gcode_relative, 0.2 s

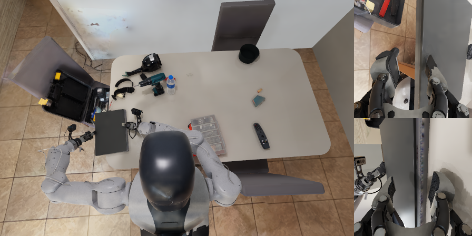R 430 314 37, 32 79 -53, 5 -57 -82, 60. L 384 556 21, 61 -46 -64, 10 -76 64, 41. Camera 55 -39 1241, 32 -1 -95, -5 -100 -1

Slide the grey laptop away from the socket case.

T1 G91 G1 X0.0 Y0.1 Z-0.1 A0.0 B-0.1 C0.0 S60.1
T2 G91 G1 X-0.8 Y-0.6 Z-5.4 A0.0 B0.0 C0.0 S40.0
